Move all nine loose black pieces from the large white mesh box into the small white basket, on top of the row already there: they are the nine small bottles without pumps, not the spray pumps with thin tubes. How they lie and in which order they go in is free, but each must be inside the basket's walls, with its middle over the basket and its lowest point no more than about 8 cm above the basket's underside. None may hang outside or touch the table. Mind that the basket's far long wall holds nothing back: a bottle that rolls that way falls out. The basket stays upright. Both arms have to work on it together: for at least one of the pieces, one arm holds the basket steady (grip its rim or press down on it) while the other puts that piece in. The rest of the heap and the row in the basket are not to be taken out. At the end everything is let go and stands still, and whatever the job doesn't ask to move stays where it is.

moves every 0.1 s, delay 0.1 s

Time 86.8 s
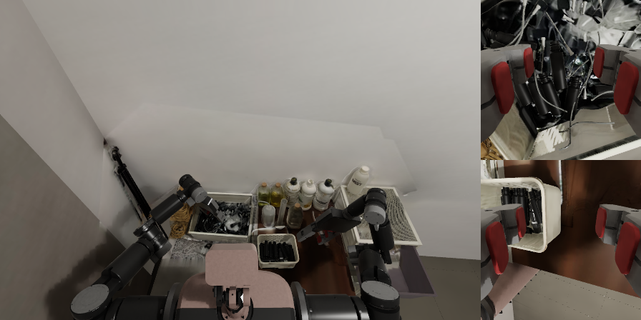C547 R575767372463593504593537500095e625720336 L456790418517597517584494446081e406701351

hold
hold
hold
hold
hold
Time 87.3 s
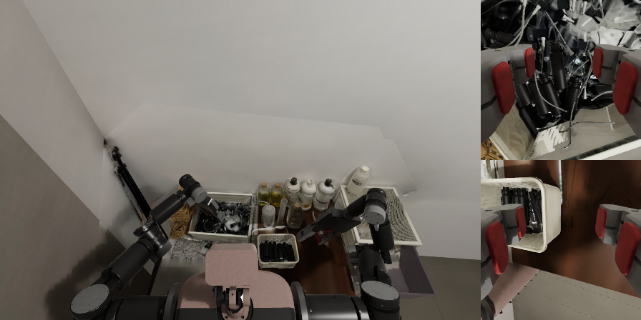C547 R575767372463593504593537500095e625720336 L456790418517597517584494446081e406701351

hold
hold
hold
hold
hold
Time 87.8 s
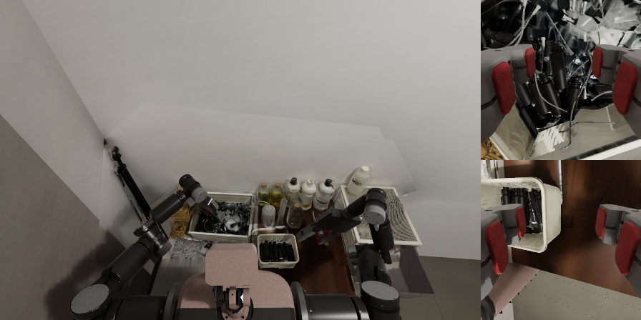C547 R575767372463593504593537500095e625720336 L456790418517597517584494446079e406701351

hold
hold
hold
hold
hold
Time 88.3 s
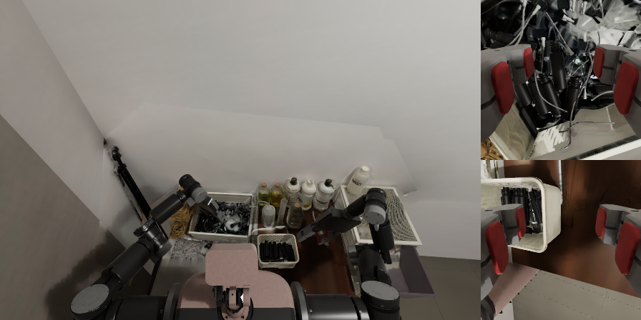C547 R575767372463593504593537500095e625720336 L456790418517597517584494446081e406701351

hold
hold
hold
hold
L501500500500500500505
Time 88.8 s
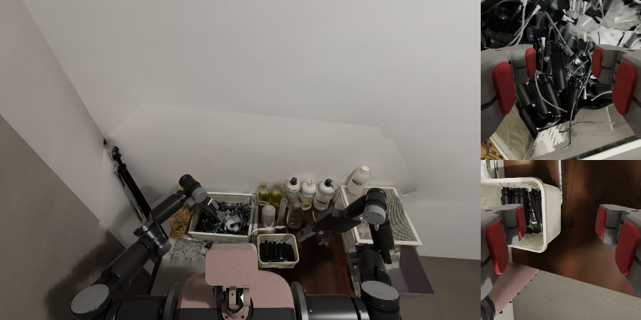C547 R575767372463593504593537500095e625720336 L456790418517597517584494446080e406701351

hold
hold
L500500500500500500505
hold
hold
